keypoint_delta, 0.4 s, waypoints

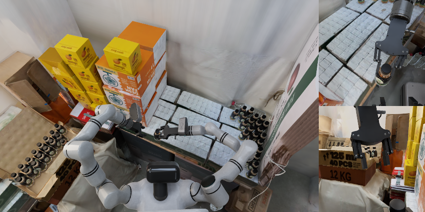R -29 1091 501, -92 38 13, 14 -1 99, 33. L -118 1023 479, 46 88 10, 18 1 -98, 46. Camera 1303, -2 84 54, 100 2 0

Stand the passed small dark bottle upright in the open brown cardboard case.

R482499496506500509492501443 L519501505496499482507500493
